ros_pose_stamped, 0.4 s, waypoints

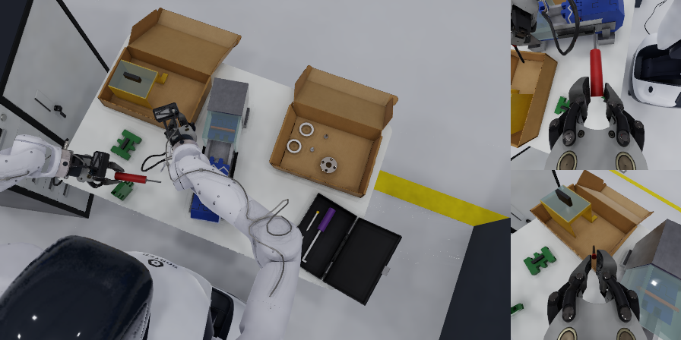R 525 198 150, 68 56 -48, 65 -76 3, 8. L 301 280 154, 23 -76 -60, -97 -18 -14, 25. Camera 174 -186 1321, 24 9 -97, 36 -93 1
right_pose: {position: {x: 0.5249, y: 0.1984, z: 0.1502}, orientation: {x: -0.804, y: -0.305, z: -0.483, w: 0.165}}
right_gripper: {position: 0.0081}
left_pose: {position: {x: 0.3013, y: 0.2802, z: 0.1541}, orientation: {x: 0.669, y: -0.595, z: 0.378, w: 0.234}}
left_gripper: {position: 0.0250}

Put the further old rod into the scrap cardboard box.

right_pose: {position: {x: 0.5469, y: 0.2161, z: 0.1132}, orientation: {x: -0.825, y: -0.265, z: -0.476, w: 0.152}}
right_gripper: {position: 0.0000}
left_pose: {position: {x: 0.3000, y: 0.2808, z: 0.1520}, orientation: {x: 0.671, y: -0.595, z: 0.377, w: 0.234}}
left_gripper: {position: 0.0079}
